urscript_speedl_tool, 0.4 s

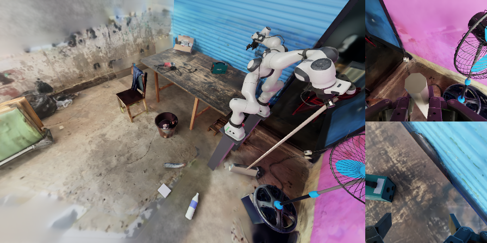R 1008 689 2016, -9 88 47, 98 -1 21, 88. L 935 480 607, 74 67 -3, -15 11 -98, 23. Camera 1109, 6 75 65, 100 -8 0

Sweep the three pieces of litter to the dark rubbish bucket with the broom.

speedl(in_tool([0.000, 0.000, 0.000, 0.00, 0.00, 0.00]), a=5) # right
rq_move(0) # right
speedl(in_tool([-0.170, 0.187, -0.178, -0.11, 0.02, 0.09]), a=5) # left
rq_move(255) # left
